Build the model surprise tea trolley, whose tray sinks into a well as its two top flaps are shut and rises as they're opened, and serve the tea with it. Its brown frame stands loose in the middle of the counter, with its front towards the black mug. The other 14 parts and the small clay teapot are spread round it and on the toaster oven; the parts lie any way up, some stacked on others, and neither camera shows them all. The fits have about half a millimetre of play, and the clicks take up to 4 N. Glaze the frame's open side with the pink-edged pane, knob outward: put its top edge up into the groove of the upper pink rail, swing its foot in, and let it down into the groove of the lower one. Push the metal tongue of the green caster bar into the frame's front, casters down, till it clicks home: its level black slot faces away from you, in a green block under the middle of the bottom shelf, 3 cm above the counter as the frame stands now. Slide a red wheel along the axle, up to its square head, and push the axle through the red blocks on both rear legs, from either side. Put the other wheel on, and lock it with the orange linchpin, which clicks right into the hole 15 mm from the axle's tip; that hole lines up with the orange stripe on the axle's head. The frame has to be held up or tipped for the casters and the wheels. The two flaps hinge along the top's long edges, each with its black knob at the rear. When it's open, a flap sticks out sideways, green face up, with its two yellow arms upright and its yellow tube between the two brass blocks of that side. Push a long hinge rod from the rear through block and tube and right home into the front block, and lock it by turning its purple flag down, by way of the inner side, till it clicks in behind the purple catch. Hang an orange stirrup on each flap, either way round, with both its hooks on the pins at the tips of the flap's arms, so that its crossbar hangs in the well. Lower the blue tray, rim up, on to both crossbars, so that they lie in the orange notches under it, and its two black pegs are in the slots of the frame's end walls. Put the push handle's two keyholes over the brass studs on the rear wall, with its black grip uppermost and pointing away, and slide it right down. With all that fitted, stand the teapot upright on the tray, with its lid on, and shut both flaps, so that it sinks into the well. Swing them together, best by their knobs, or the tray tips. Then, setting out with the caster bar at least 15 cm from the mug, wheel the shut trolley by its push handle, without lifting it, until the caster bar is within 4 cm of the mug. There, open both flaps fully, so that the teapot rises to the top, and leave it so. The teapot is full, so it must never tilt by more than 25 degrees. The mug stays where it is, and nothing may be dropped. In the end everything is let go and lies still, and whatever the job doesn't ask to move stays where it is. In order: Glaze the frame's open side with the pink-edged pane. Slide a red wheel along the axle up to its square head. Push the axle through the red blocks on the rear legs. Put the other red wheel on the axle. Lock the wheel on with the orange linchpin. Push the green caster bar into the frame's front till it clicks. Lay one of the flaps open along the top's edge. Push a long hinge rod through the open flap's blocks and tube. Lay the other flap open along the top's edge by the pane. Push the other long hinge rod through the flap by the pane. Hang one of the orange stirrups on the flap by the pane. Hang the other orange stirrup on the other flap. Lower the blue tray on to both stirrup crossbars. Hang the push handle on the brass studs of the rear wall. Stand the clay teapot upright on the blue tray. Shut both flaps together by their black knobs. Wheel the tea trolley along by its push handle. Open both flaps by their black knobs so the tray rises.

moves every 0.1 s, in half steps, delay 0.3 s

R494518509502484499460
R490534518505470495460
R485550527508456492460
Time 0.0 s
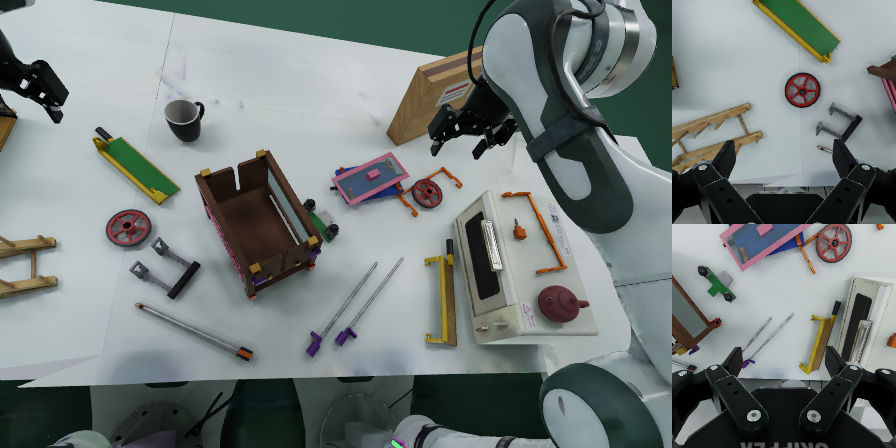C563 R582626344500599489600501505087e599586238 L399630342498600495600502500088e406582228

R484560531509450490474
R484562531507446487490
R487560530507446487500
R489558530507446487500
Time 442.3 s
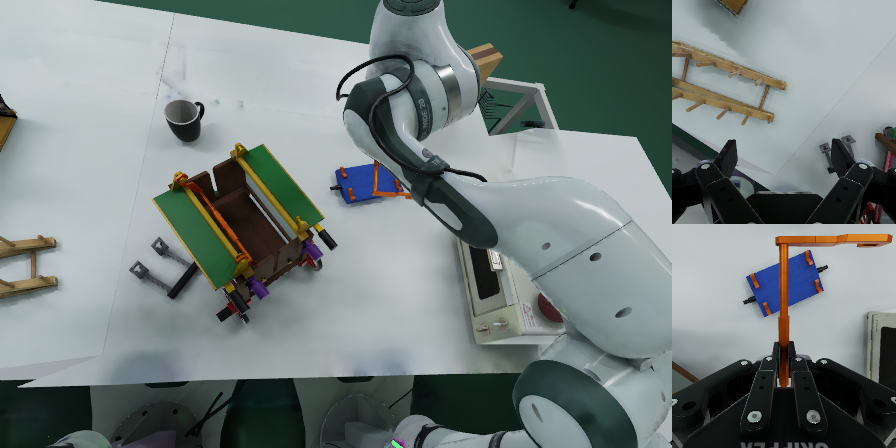C563 R549646359520597513598481494011e591590245 L371633321500600500577500564085e401579206

R437490454502476484490
R453492464503482486490
R451492466503480486490
R446494467504478484490
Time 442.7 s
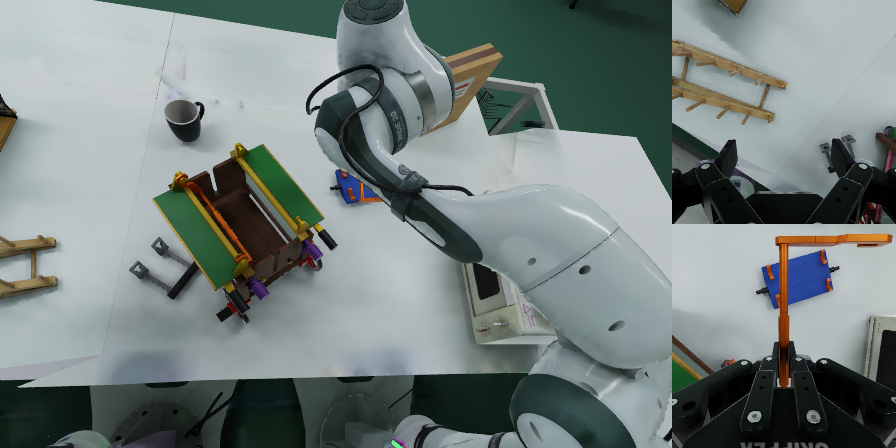C563 R540645354522596515597477502011e589590243 L371633321500600500577500564085e401579206

R435494464502476484490
R447496471501482486490
R442498474501480488490
R436498477501478488490
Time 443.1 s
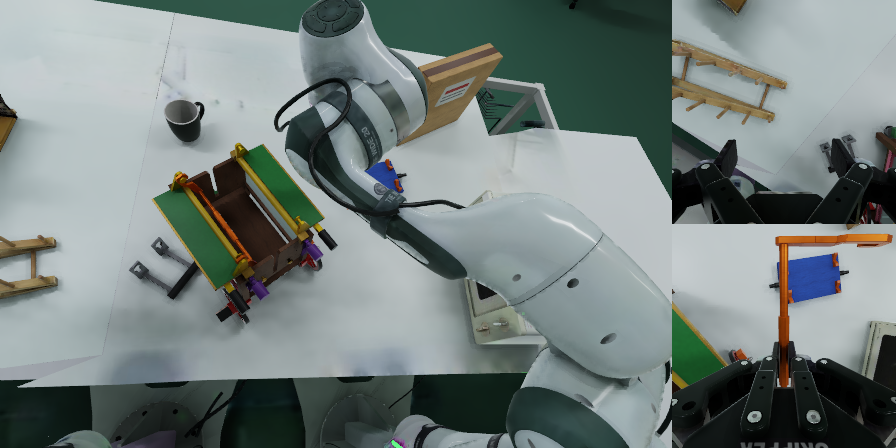C563 R531644349525595517596473512011e586590242 L371633321500600500577500564085e401579206

R424498472501476486490
R441498480501482488490
R438500477501480488490
R433500478501480488490
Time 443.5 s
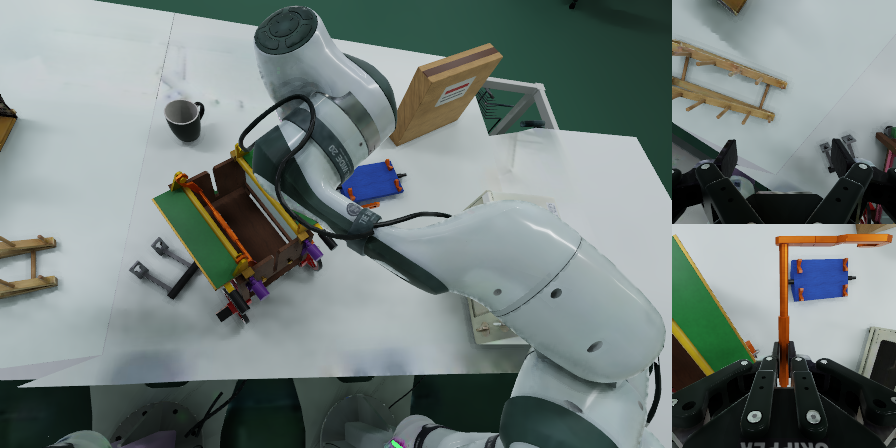C563 R520645343528594520592468523011e583591243 L371633321500600500577500564085e401579206

R422502473501476488490
R437500481500482490490
R435502478501480488490
R431504479501480488490
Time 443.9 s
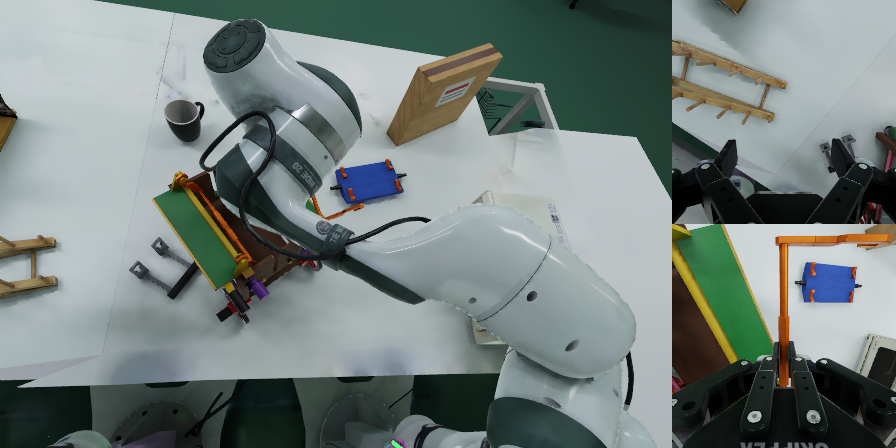C563 R511645339530593522588464531011e579592244 L371633321500600500577500564085e401579206

R420506475499476485490
R435504480500482490490
R433508480500480490490
R435510480498480489490
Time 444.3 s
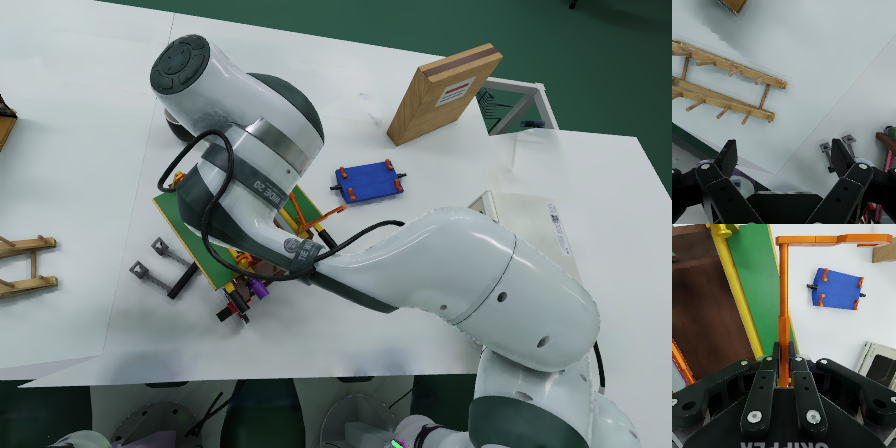C563 R501646334533591525583460539011e574595246 L371633321500600500577500564085e401579206

R435510480498480489490
R437510481500482490490
R453504489502488492490
R471510499501490494490
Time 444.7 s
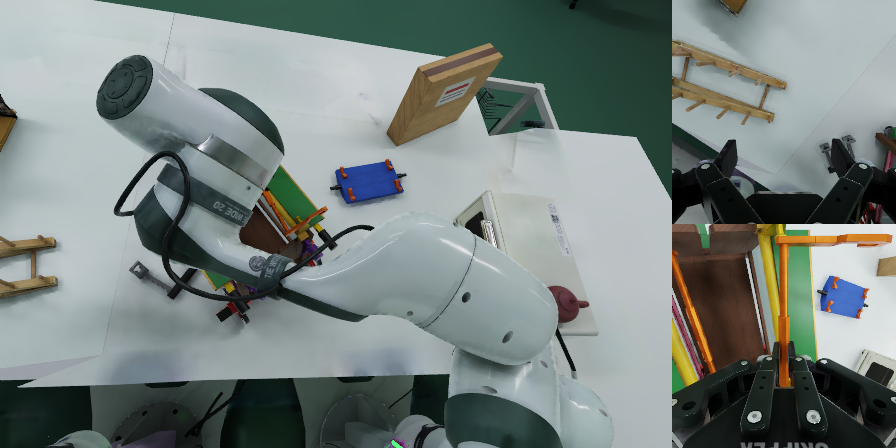C563 R490649329535590527576456548011e567600248 L371633321500600500577500564085e401579206

R484514506501492494490
R491518510501492494490
R494518509503492497490
R492516506503492497490
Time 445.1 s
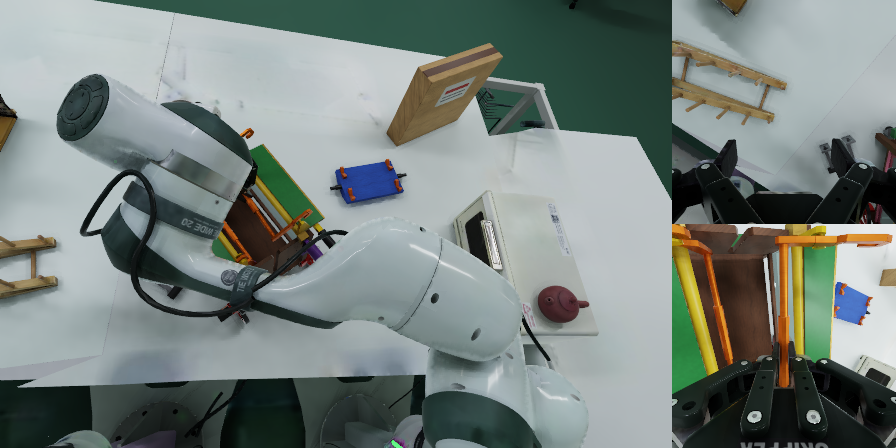C563 R485652327536589528572454552011e562604249 L371633321500600500577500564085e401579206

R492514506505492497490
R490514506505492497490
R490514508507490497490
R490510506507492497490
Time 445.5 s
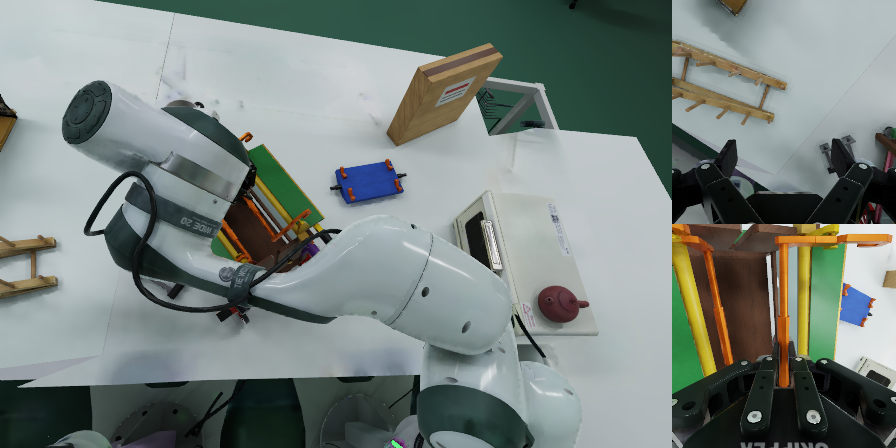C563 R485655328537589526571454554011e561605250 L371633321500600500577500564085e401579206

R492506506507492497490
R495500505507494497490
R493498504506494499490
R493496504506494499490
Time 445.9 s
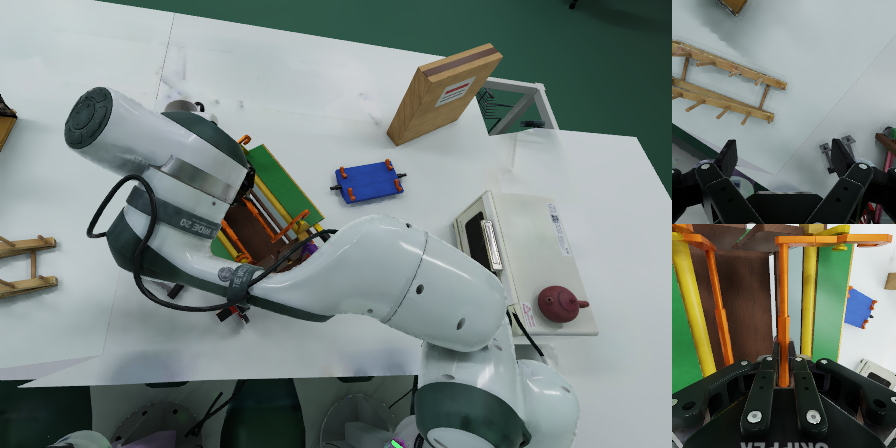C563 R485657328538589526569454555011e561605251 L371633321500600500577500564085e401579206

R493496504506494499490
R495498503506494499490
R498498500504496499490
hold
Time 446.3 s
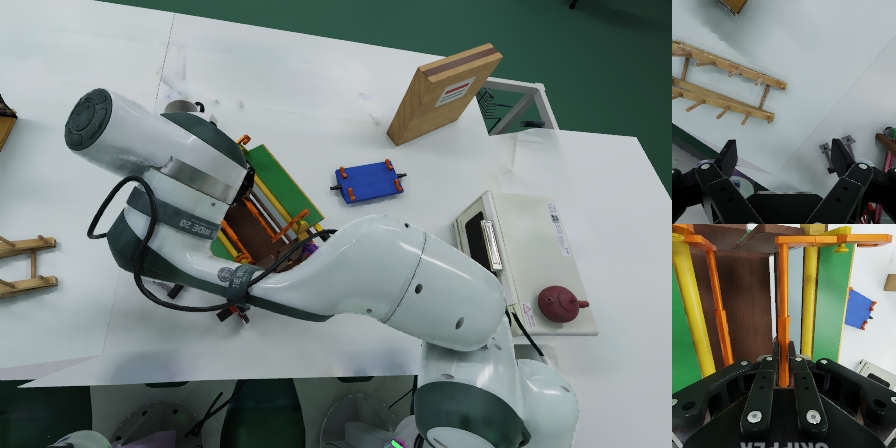C563 R484657329538589527569454556011e561605251 L371633321500600500577500564085e401579206

R504494499
R506492499
R506494499
R504498501
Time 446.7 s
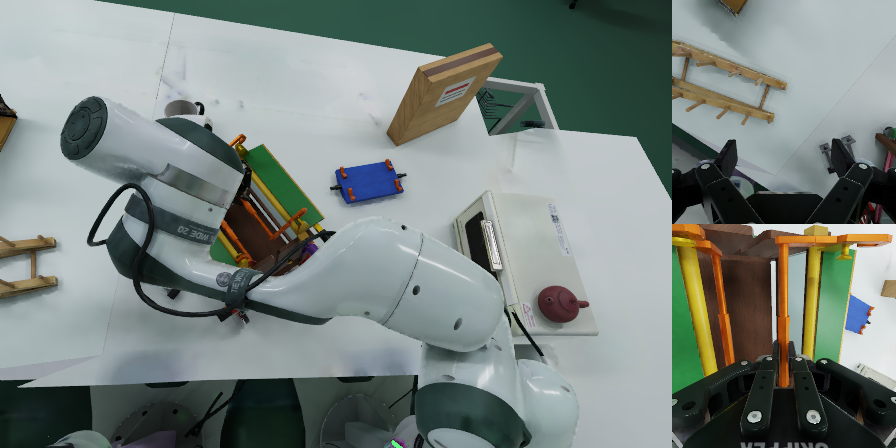C563 R483658329537588530568452556011e561605251 L371633321500600500577500564085e401579206

hold
hold
hold
hold
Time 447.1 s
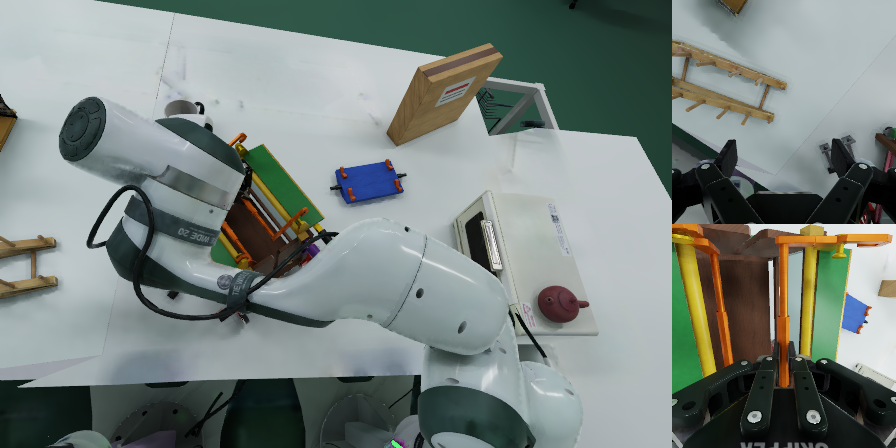C563 R484656329538588531567452556011e561604250 L371633321500600500577500564085e401579206

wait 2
R502508500500502498490
R504514501503502497490
R505520503
R509522506
R510520509
R512518511
R510516509
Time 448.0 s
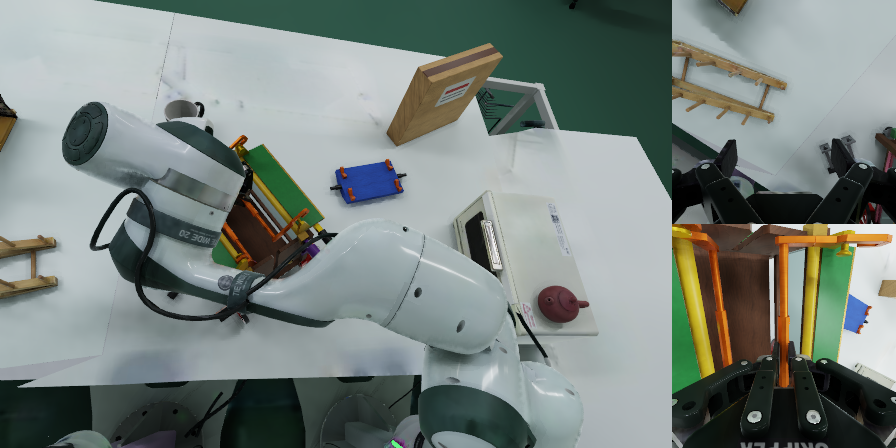C563 R484659329538587530566451557011e562604250 L371633321500600500577500564085e401579206

R510514509
R507508504504504499490
R506502501504504499490
R506502501504504501490
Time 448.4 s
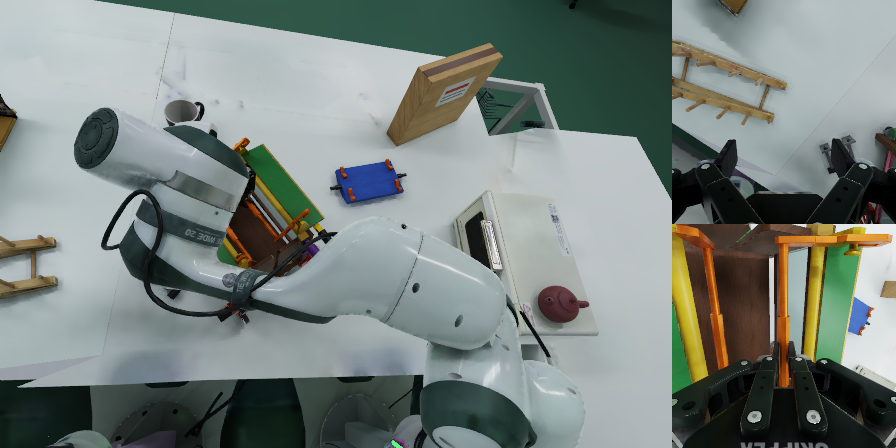C563 R485662330539587530566451557011e563604251 L371633321500600500577500564085e401579206

R506500501504504501490
R506500501504504501490
R504500501504504501490
hold
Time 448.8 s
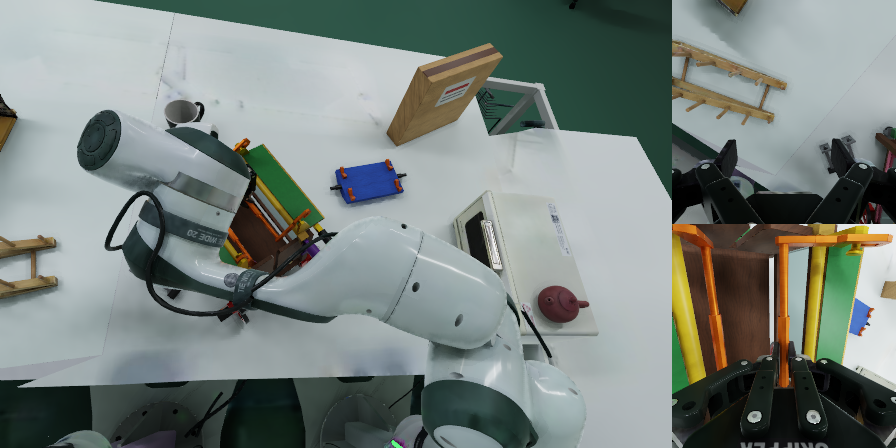C563 R486662330539587531566451557011e563604251 L371633321500600500577500564085e401579206

hold
hold
hold
hold
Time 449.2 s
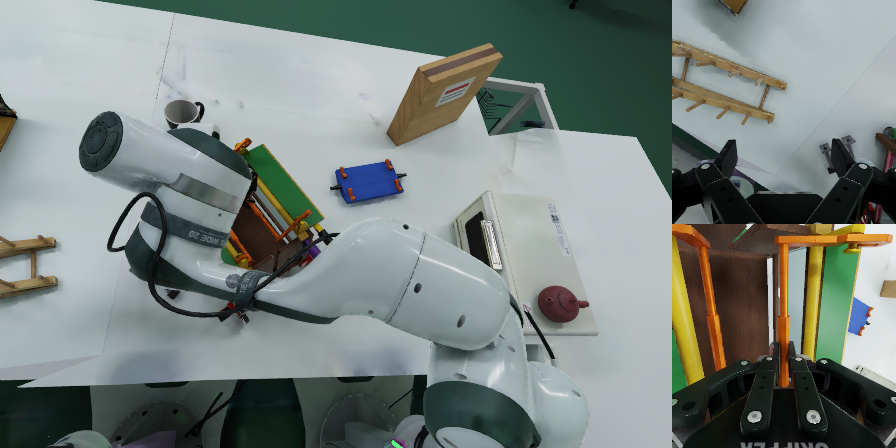C563 R486662330539587531567451556011e563604251 L371633321500600500577500564085e401579206

hold
R496506499503500497490
R493512496503500495490
R489516495506500491490
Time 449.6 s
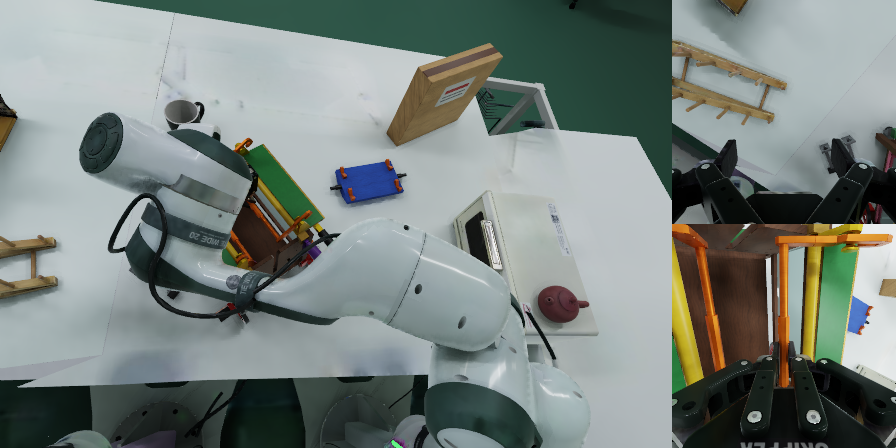C563 R486662330539587531567450555011e563603250 L371633321500600500577500564085e401579206

R485518492507500489490
R485518492507500489490
R485520492507502489490
R489520493507502487490
R491518494505502487490
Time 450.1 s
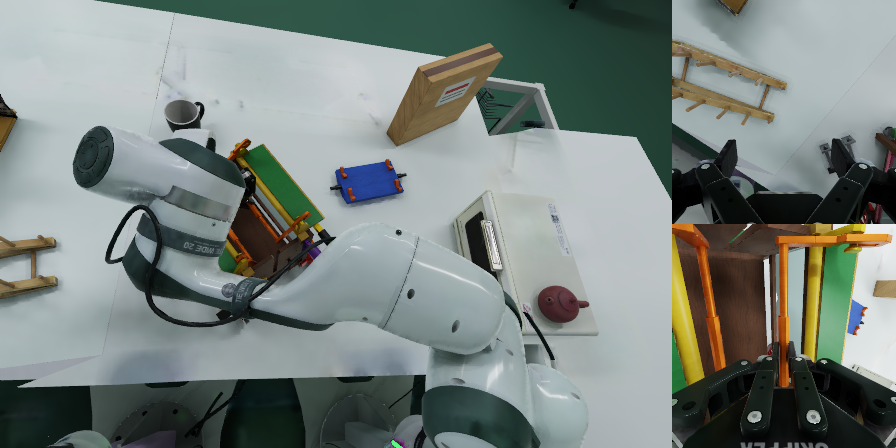C563 R486663330541584535565446553011e562604250 L371633321500600500577500564085e401579206

R491514494503502488490
R493510494502502492490
R495506497
R495502497
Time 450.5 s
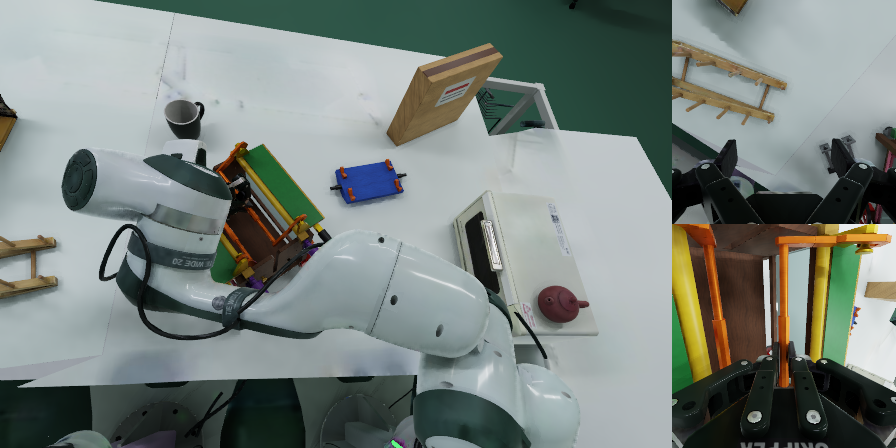C563 R485666329546580539562440551011e560605249 L371633321500600500577500564085e401579206

R497502497
R497502497
R495502497
R494502499
R494500499
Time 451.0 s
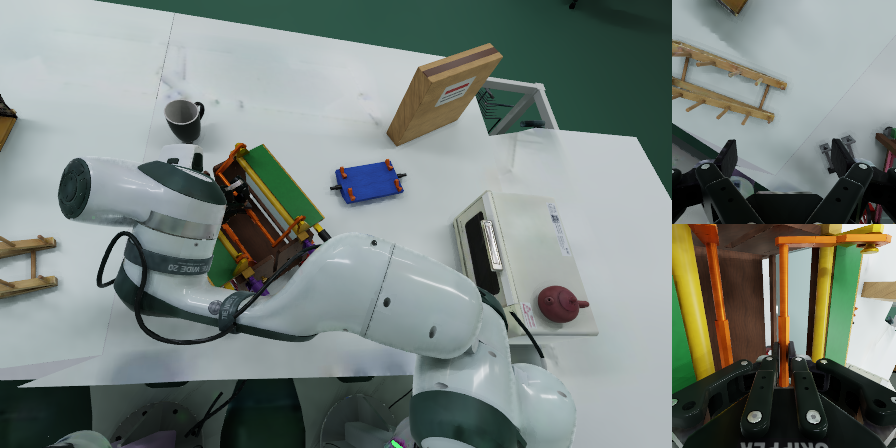C563 R485666329547579540561439550011e559606249 L371633321500600500577500564085e401579206

R496500499
R496500499
hold
hold
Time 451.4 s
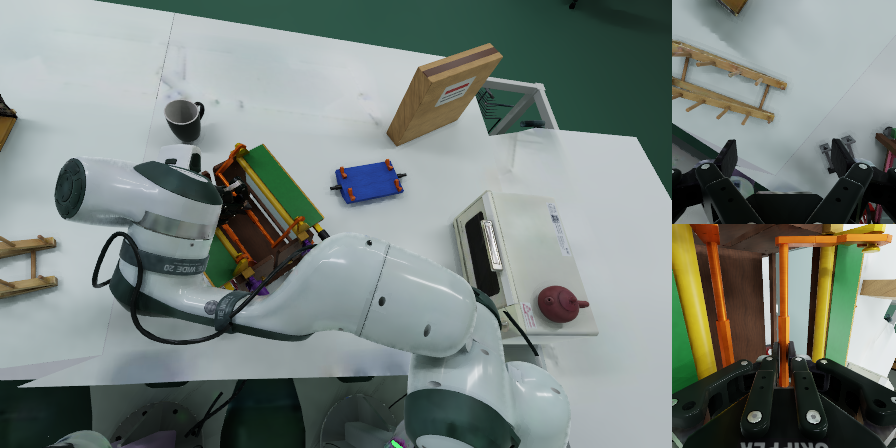C563 R484667329548579539561438550011e558607250 L371633321500600500577500564085e401579206

hold
hold
hold
R500498500498500501514
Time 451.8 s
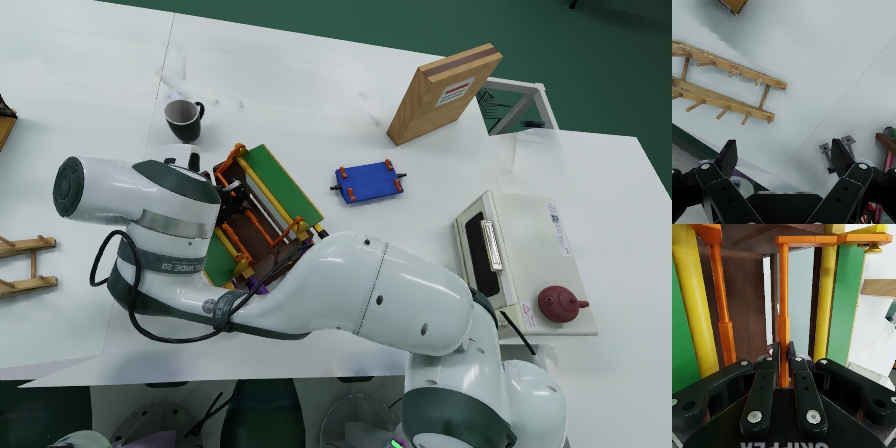C563 R484667329548579539561438550011e557607250 L371633321500600500577500564085e401579206

R500498500498500501511
R500498500498500501511
hold
hold
R501504496
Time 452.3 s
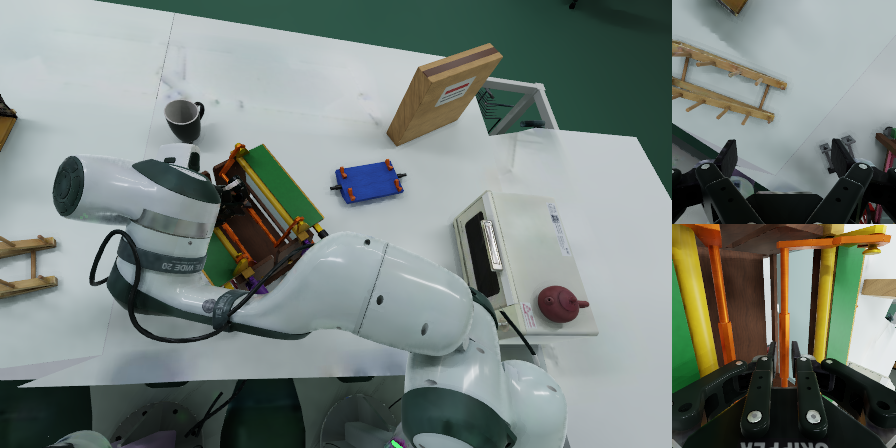C563 R484666329548579539561439550021e557607250 L371633321500600500577500564085e401579206

R501504496
hold
hold
hold
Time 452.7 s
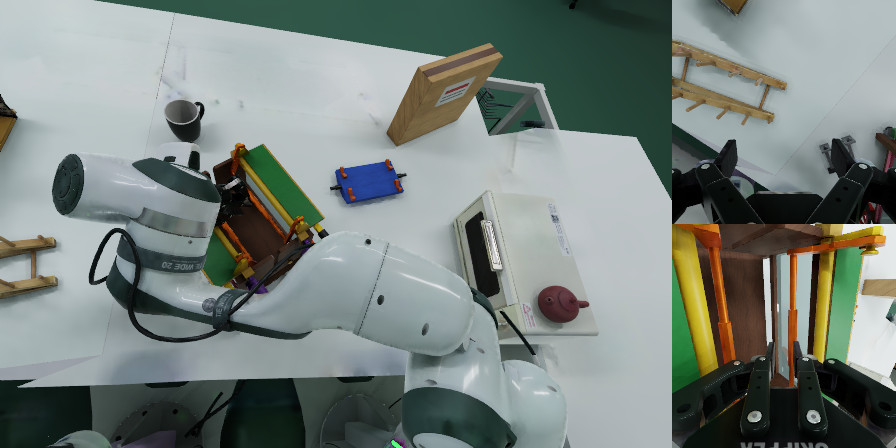C563 R484666329547579538562439550022e557607250 L371633321500600500577500564085e401579206

hold
R481466485
R460432468
R457402465500500502500
R460388470501502506500
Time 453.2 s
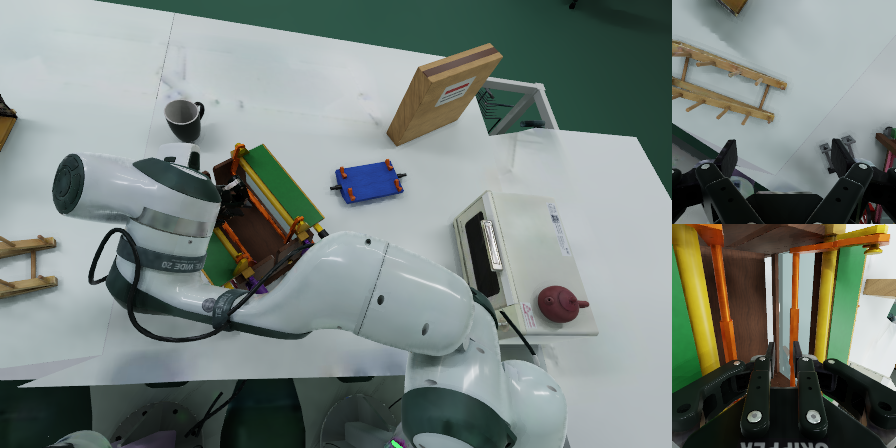C563 R484666329548579538561439550022e557607250 L371633321500600500577500564085e401579206

R498412501500504510500
R533438533497506512500
R560462551495508513500
R577474555495508513500
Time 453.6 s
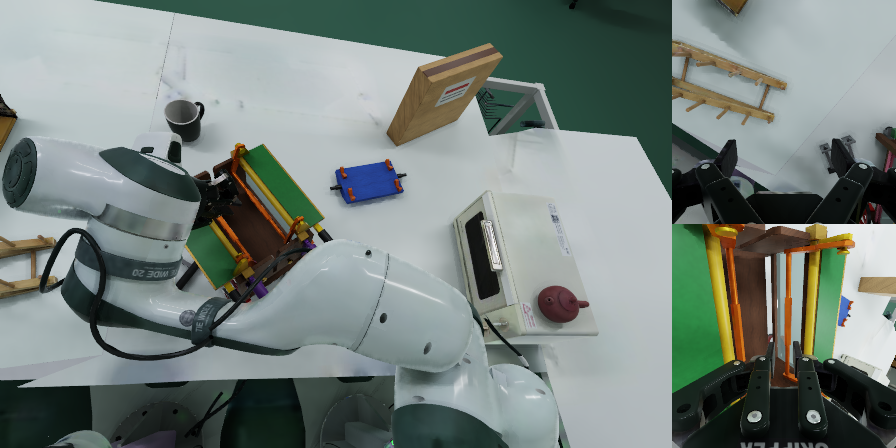C563 R479651323546581537563441551022e554608247 L371633321500600500577500564085e401579206

R580478554496506516500
R578482545498504516500
R581488542499504514500
R583492538501504513500
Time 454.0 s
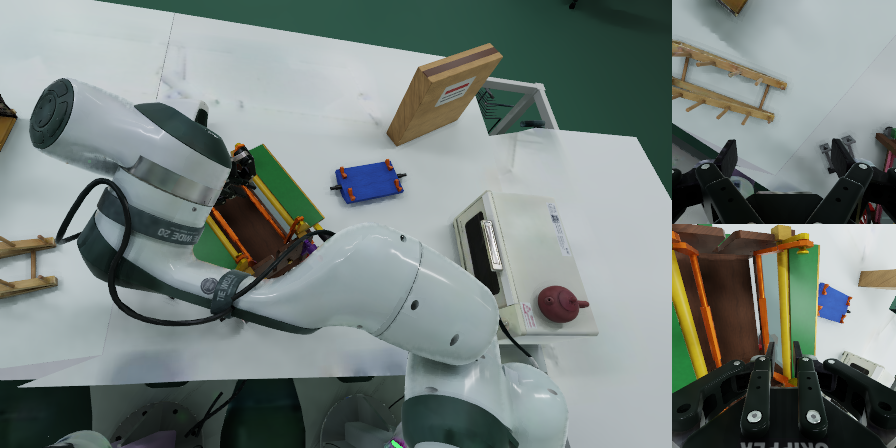C563 R487647330543585531568447550022e558606249 L371633321500600500577500564085e401579206

R583496538502504511500
R584502536500504510500
R586506537499504512500
R583508538499504512500
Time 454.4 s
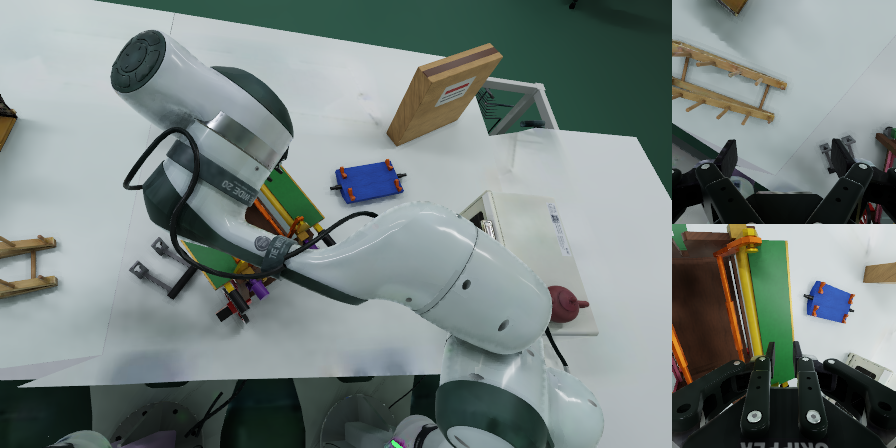C563 R501644339536589526575455548022e569600250 L371633321500600500577500564085e401579206

R583514538499506512500
R583518538499506512500
R581522538499506512500
R581528538499506512500
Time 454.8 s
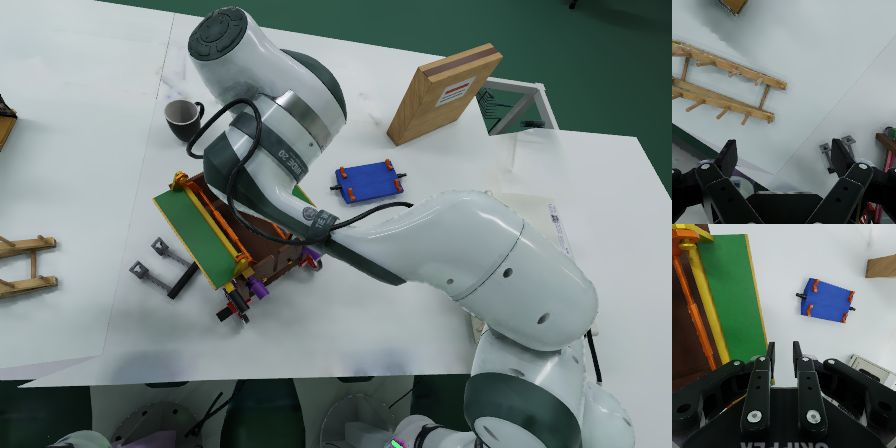C563 R513645347531593522580462547022e577596250 L371633321500600500577500564085e401579206

R581532538499506512500
R580534535498506510500
R578540535498508510500
R576546535498508510500
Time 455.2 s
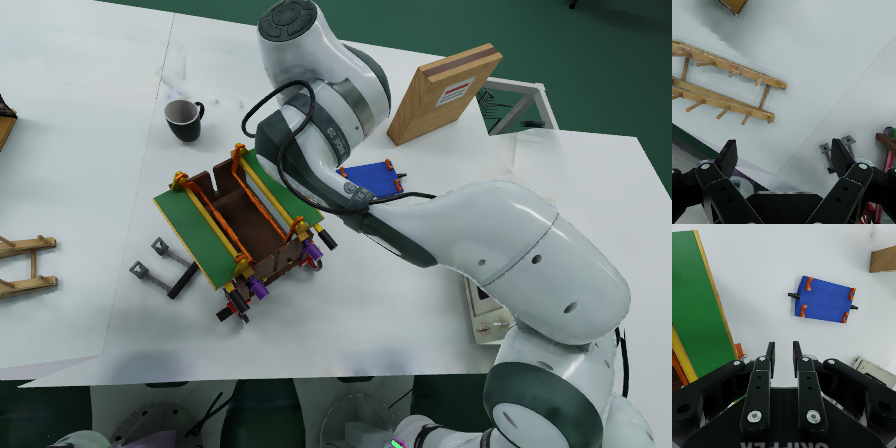C563 R523648353525595518584469545022e583595250 L371633321500600500577500564085e401579206

R572550536498508510500
R568558533497506512500
R562566531497506512500
R557570530497508512500
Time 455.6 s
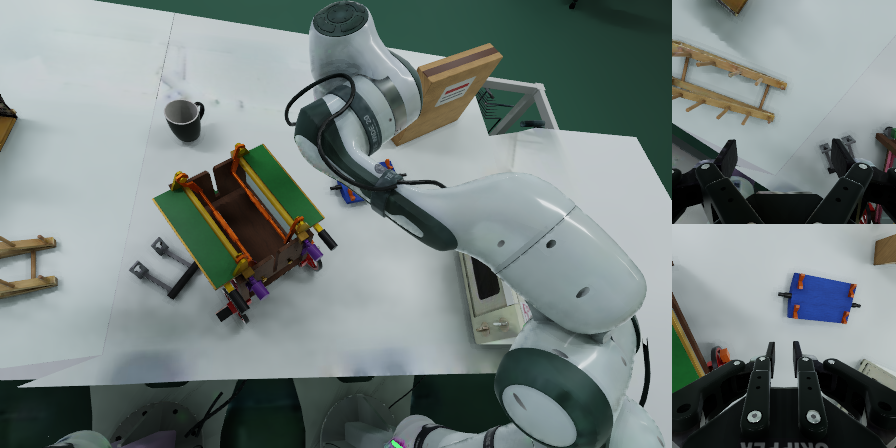C563 R534654359520597514587476543022e588594251 L371633321500600500577500564085e401579206

R551580529497508512500
R543586527495508511500
R538588523495508513500
R530592520495508513500
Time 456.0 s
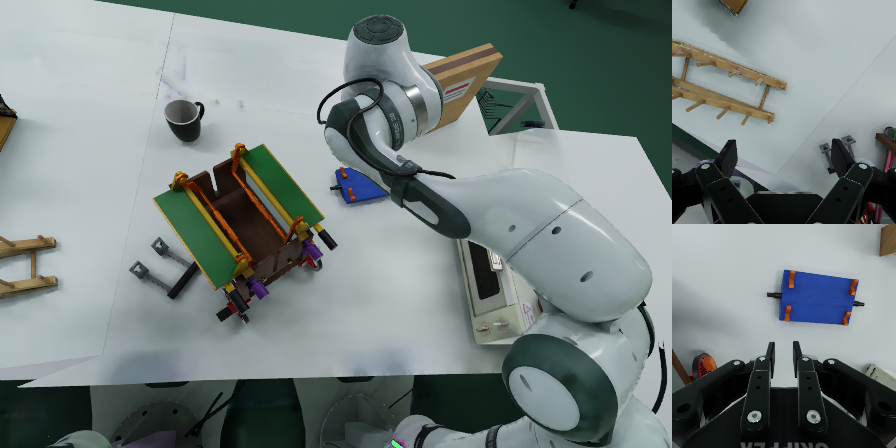C563 R544663364515598510590483539022e593595253 L371633321500600500577500564085e401579206

R525594516495508513500
R520592513495506511500
R512570509498504508500
R507560506498504508500
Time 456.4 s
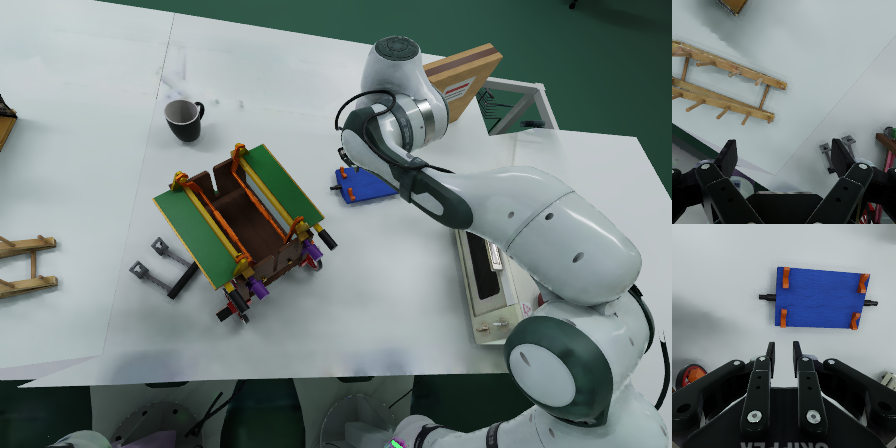C563 R550675368509599505593490536022e596597257 L371633321500600500577500564085e401579206

R503550503499504506500
R501544502499504506500
R501542502501504504500
R501538502501504504500
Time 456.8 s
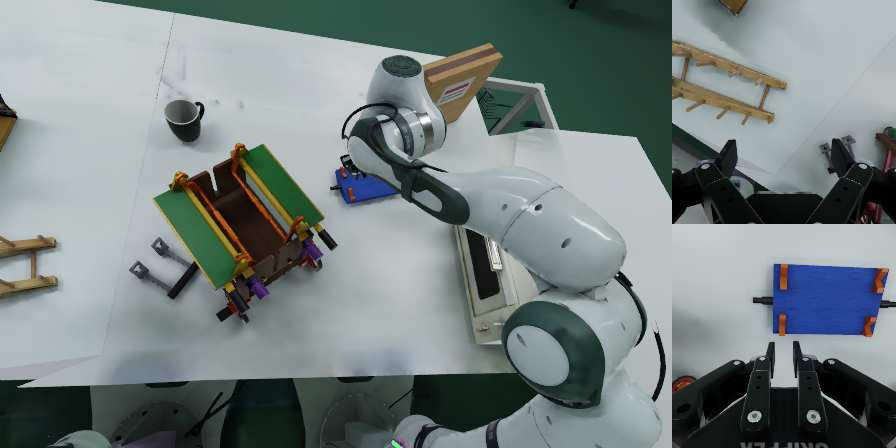C563 R552687369504600501594496533022e598600260 L371633321500600500577500564085e401579206

R502532500
R502528500501504504500
R502526500
R502526500
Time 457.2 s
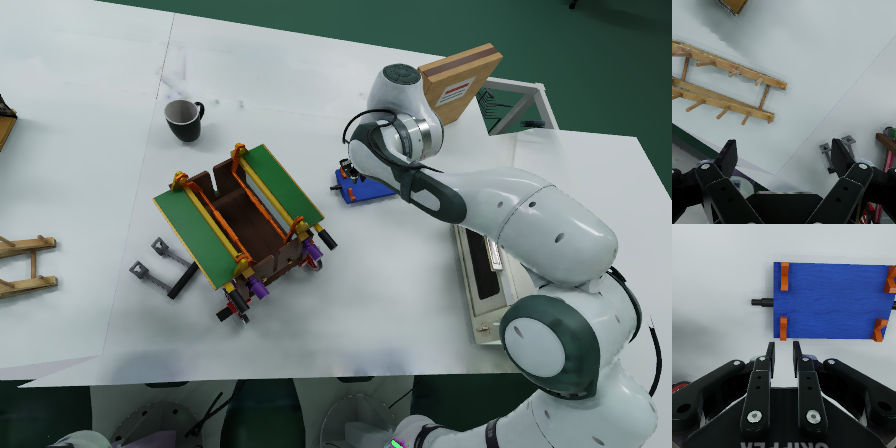C563 R552692369502600499595498533022e599601262 L371633321500600500577500564085e401579206

R502526500501504502500
R502520500
R502516500
R502510500
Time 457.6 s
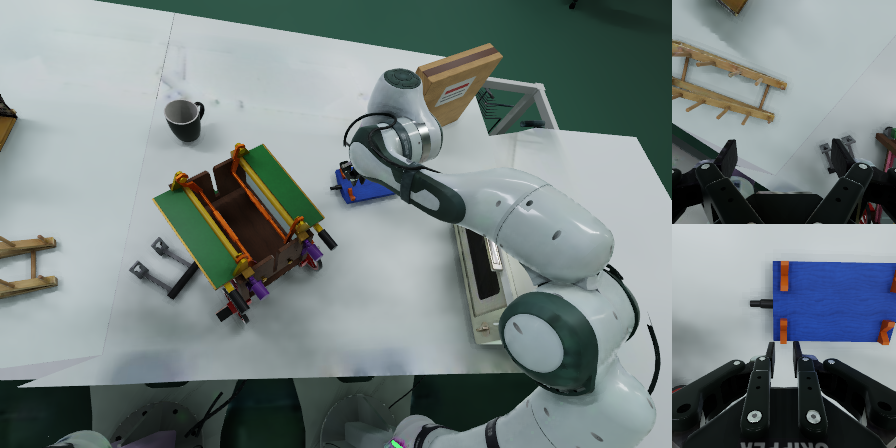C563 R553694370501600499595499532022e599602263 L371633321500600500577500564085e401579206

R500508500
R500506500
R500506500
R500506498
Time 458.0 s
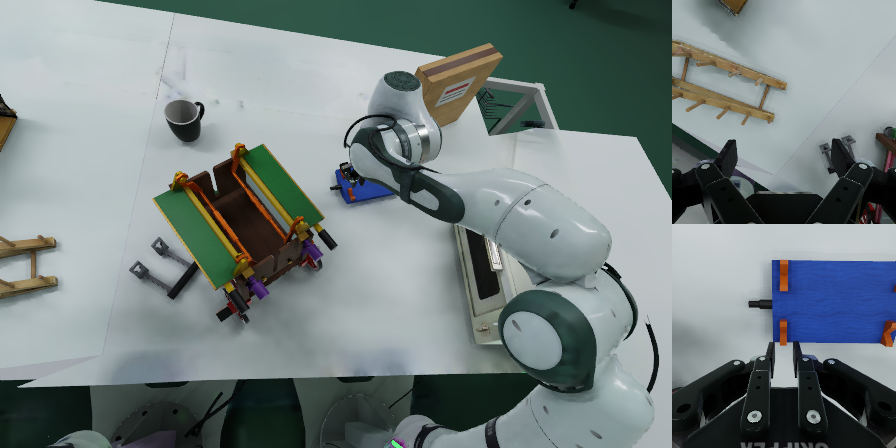C563 R553696370501600498595500532022e600602263 L371633321500600500577500564085e401579206

R503504497
R503500497
R503498497
R503494497
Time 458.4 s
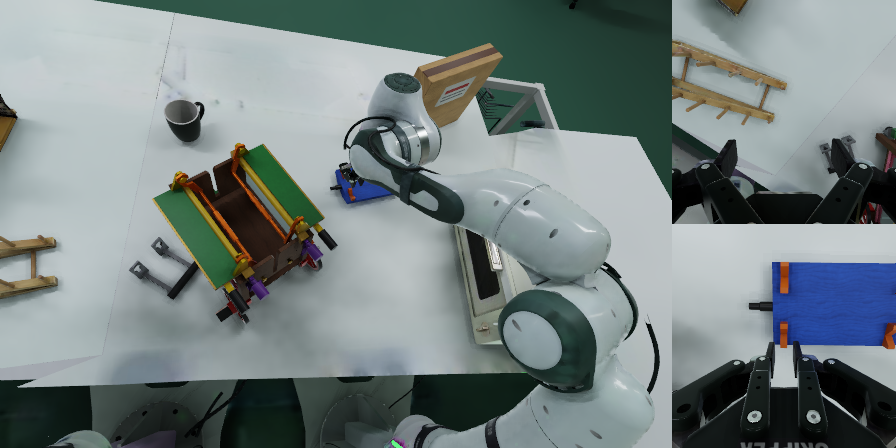C563 R552697370500600499595500532022e600602263 L371633321500600500577500564085e401579206

R501494496
R501494496
R500496498
R500500498
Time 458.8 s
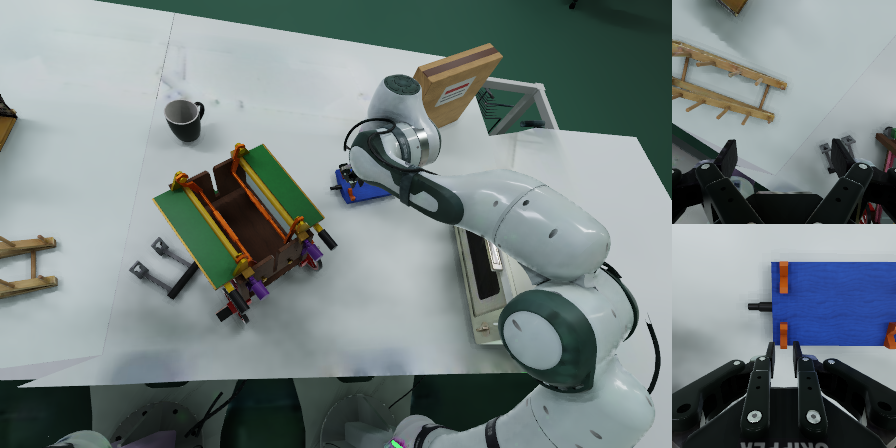C563 R553697370500600499595500531022e600602263 L371633321500600500577500564085e401579206

hold
hold
hold
hold
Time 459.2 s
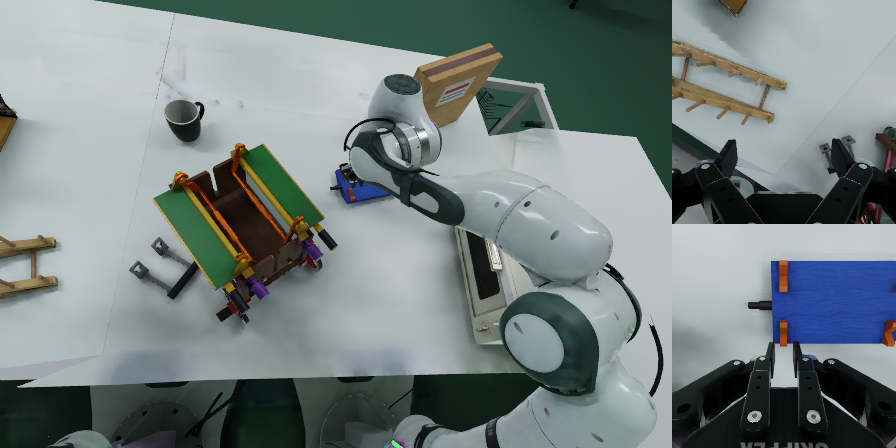C563 R553696369500600500595500530022e600602263 L371633321500600500577500564085e401579206

hold
R499524506500500500513
R498544508500500500513
R496554509500500500513
R495558511
R493554511
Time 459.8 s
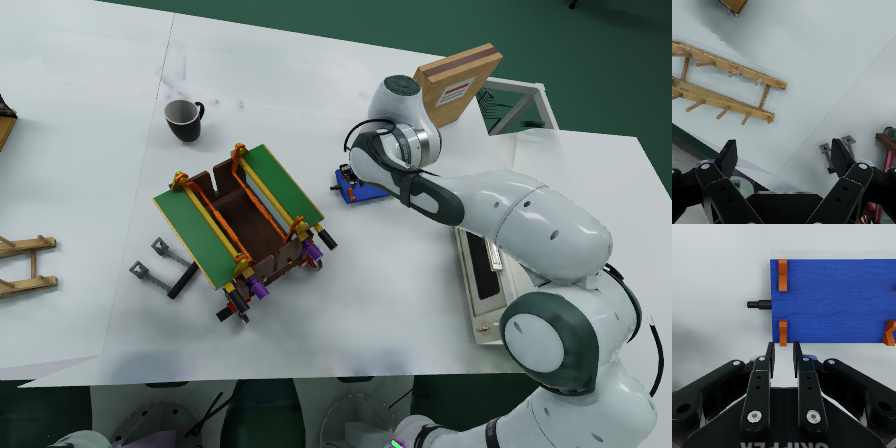C563 R553697369500600500595500530028e600602263 L371633321500600500577500564085e401579206

R495546511
R495534511
R497528512
R497526512
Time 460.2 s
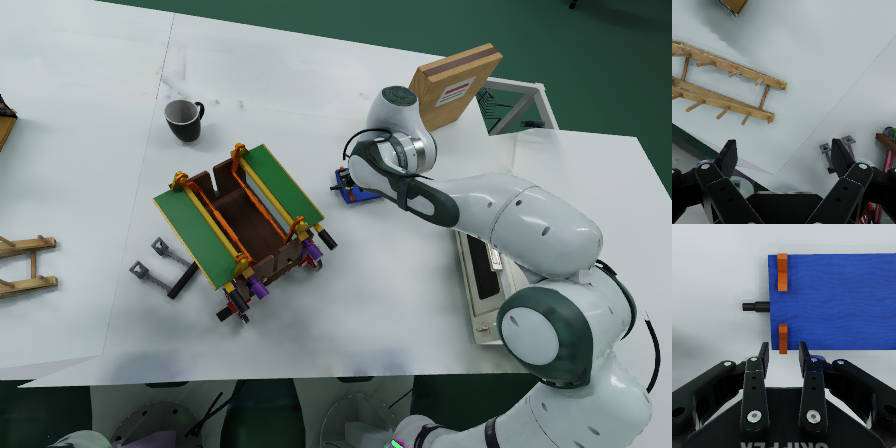C563 R553704369499600499595501530035e600603264 L371633321500600500577500564085e401579206

R497526512
R497528512
R497530512
R497528512
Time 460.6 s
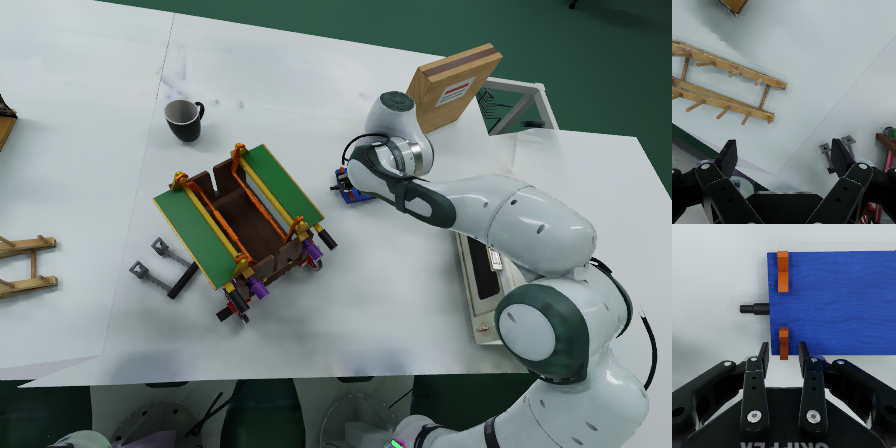C563 R553707369499600499596502530035e600604265 L371633321500600500577500564085e401579206

R497522512
R497516512
R497512512
R497510512
